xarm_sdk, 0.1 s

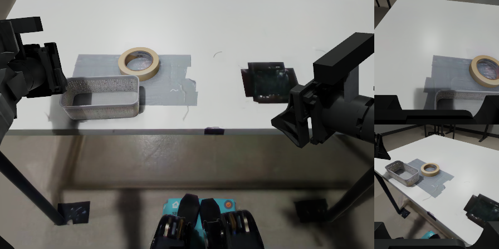R 396 -135 177, 69 58 -44, 64 -77 -1, 46. L 549 331 101, 82 1 -57, 6 -100 6, 43. Camera 71 31 611, 58 1 -81, 0 -100 -1
right.set_servo_cartesian([396.1, -134.8, 176.8, -179.0, -64.0, 38.8])
right.set_gripper_position(523)
left.set_servo_cartesian([549.3, 330.6, 100.8, 173.9, -55.3, 8.2])
left.set_gripper_position(492)

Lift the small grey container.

right.set_servo_cartesian([396.1, -134.8, 176.6, -179.0, -64.0, 38.8])
right.set_gripper_position(520)
left.set_servo_cartesian([554.3, 332.5, 85.7, 173.2, -54.6, 8.3])
left.set_gripper_position(511)
